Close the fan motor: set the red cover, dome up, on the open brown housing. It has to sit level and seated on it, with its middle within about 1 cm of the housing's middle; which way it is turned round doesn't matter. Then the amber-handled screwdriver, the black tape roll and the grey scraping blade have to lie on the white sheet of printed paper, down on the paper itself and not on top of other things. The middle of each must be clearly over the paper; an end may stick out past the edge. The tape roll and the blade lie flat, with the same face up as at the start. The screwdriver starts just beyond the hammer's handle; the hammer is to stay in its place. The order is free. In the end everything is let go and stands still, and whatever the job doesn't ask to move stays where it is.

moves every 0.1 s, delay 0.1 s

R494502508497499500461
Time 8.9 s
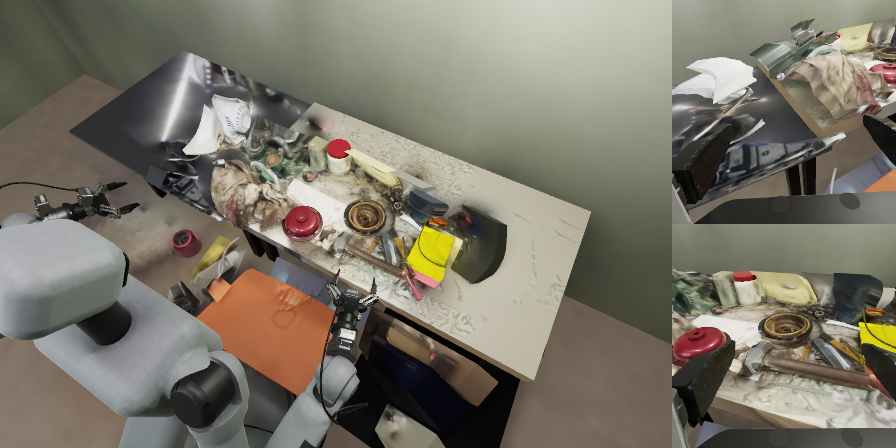C560 R515729340523524595597502476101e450741199 L333730412575526561562503422101e269698277

R487505517493497500461
R476505531489494500472e557486504
R469507540485492500491e589462503
R461510547481490499500
R458513550480489499500
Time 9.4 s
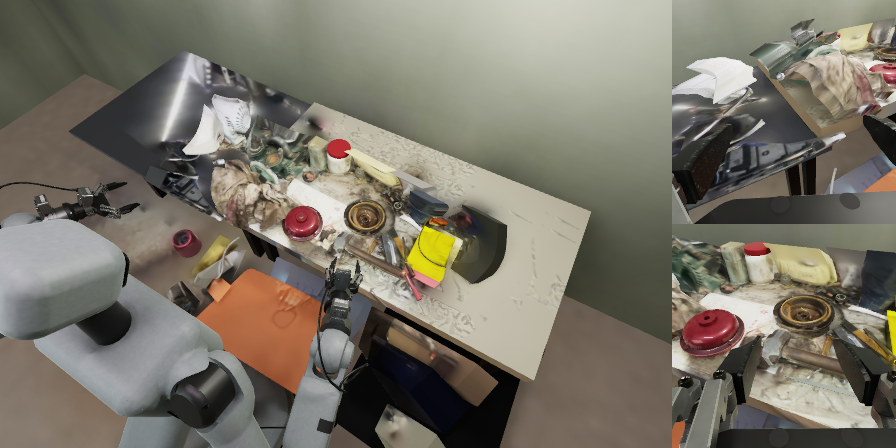C560 R506732354515542589599501483063e474732202 L333730412575526561562503422101e269698277

R458515551479489498500
R465515550478490497500
R463516554476490498500e569416615
R463521561471490496500e560395637
R466528565467490493500e548373654
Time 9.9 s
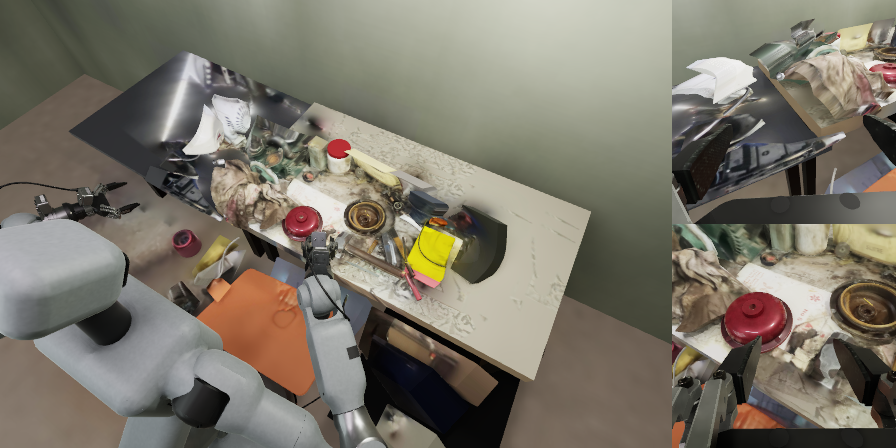C560 R485737375498560580600504500063e514706228 L333730412575526561562503422101e269698277

R469534569463489490500e532356668
R479540566463490485500e515350667
R493543563464491480500e496346661
R515538552470495477500e484358632
R535530542478500477500e475380598
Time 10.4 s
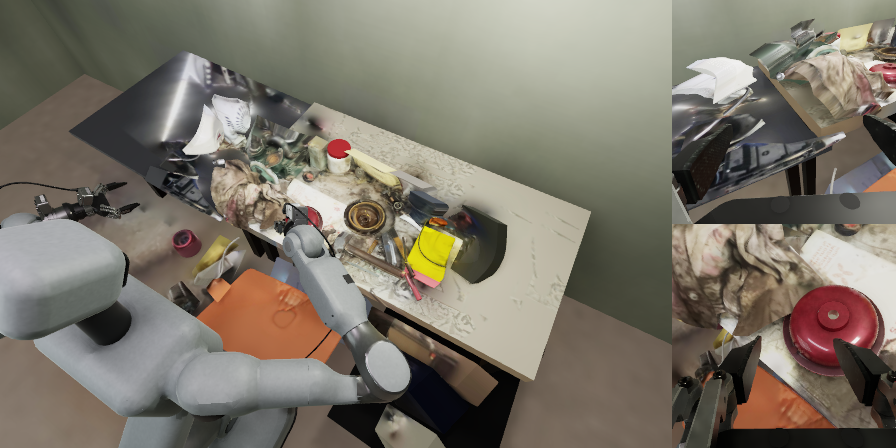C560 R458748394478578559597515517063e523689267 L333730412575526561562503422101e269698277

R544513528488503482500e477418555
R533499514497503490500e489467516
R509500502
hold
hold
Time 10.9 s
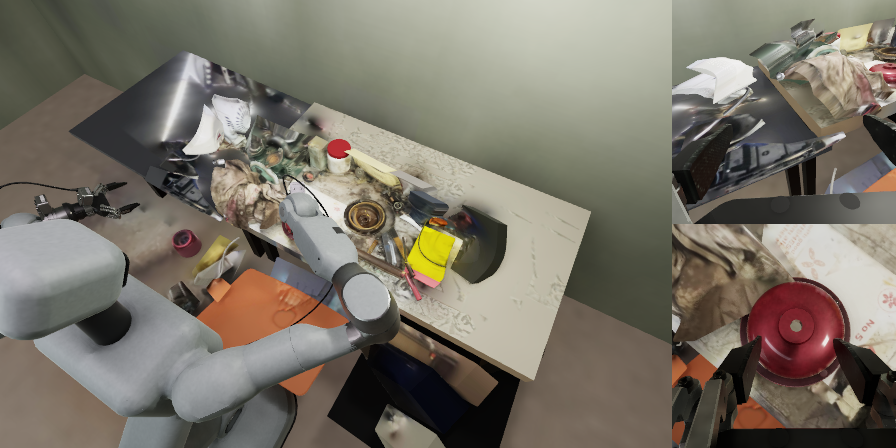C560 R468753403493588546599500515063e518663290 L333730412575526561562503422101e269698277

hold
R501510504500501500495
R500519507500501500495
R499526507
R498526509e491494517
R498521508e489487517
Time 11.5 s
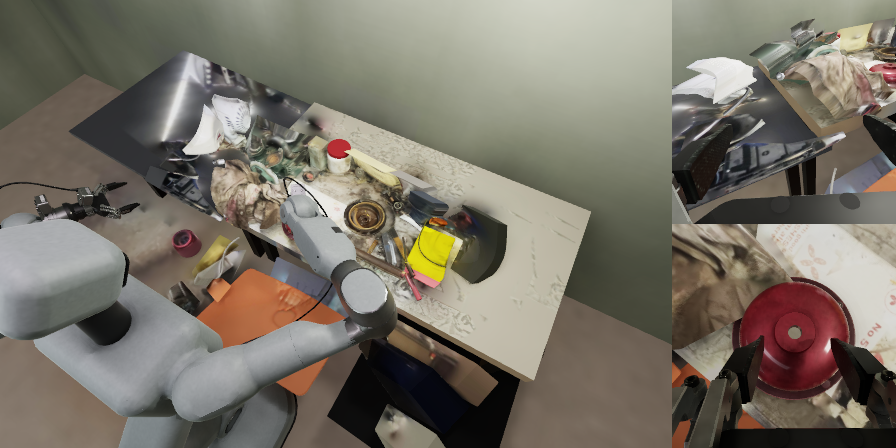C560 R467760406494588547599500514058e517665293 L333730412575526561562503422101e269698277

R503515507
R502507504
R500503501e498497503
Re498496501
hold
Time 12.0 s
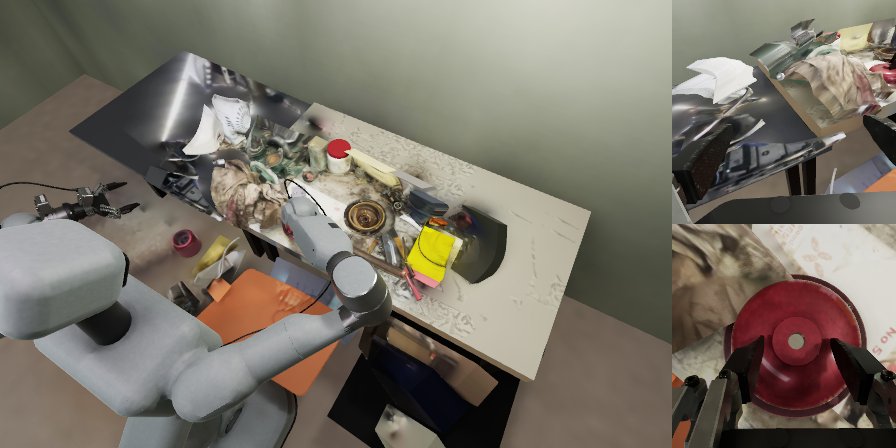C560 R468765408494589546599499514058e514662298 L333730412575526561562503422101e269698277

hold
hold
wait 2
R500500500500500500460
R500500500500500500460
R500500500500500500460
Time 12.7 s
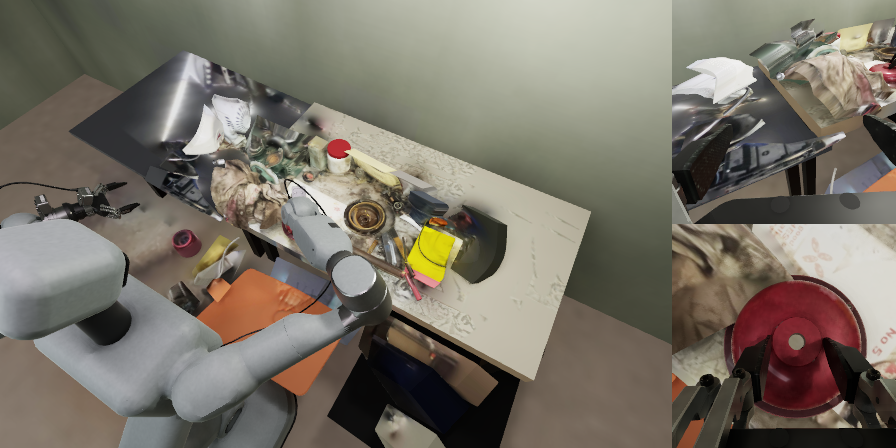C560 R467765408494588546599499514043e514661299 L333730412575526561562503422101e269698277

R500500500500500500462
R500500500500500500462
R500500500500500500462
R506494497
R513487493
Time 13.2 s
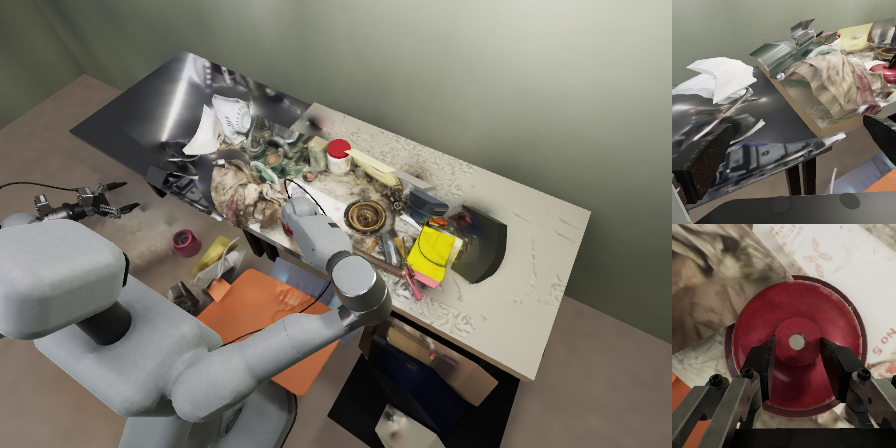C560 R468765408494589546599500514039e514660298 L333730412575526561562503422101e269698277

R522476492
R525469492e501470478
R530460498e497465480
R535454504
R550467511
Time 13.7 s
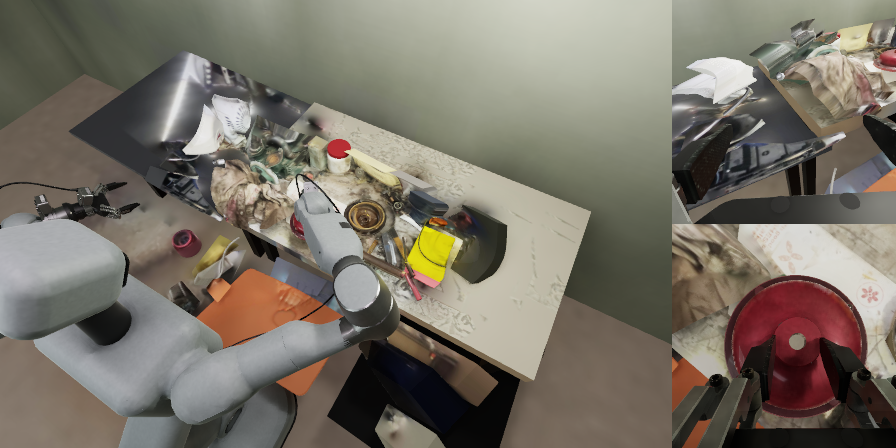C560 R479753403493589545599500515039e515651290 L333730412575526561562503422101e269698277

R559483513
R566496511e499495498
R566499512e496494505
R568498513
R568496514
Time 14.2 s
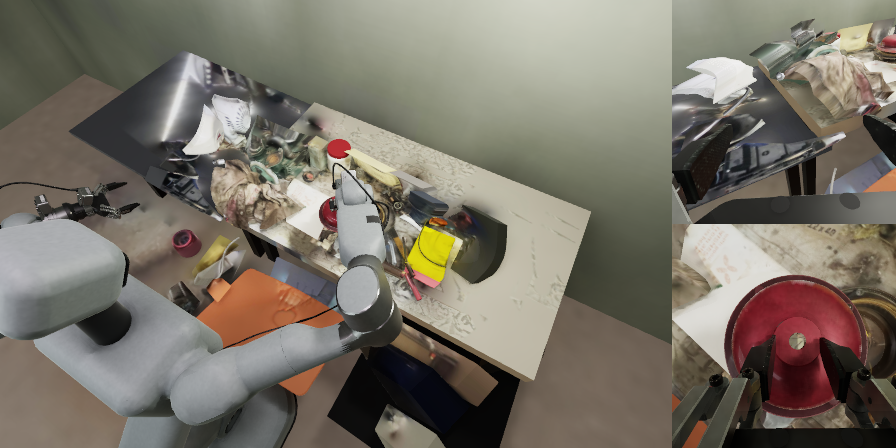C560 R507747408492589545599500516039e515649287 L333730412575526561562503422101e269698277

R553508510
R541517508
R519523503e494502517
R507521502e493498514
R502515500
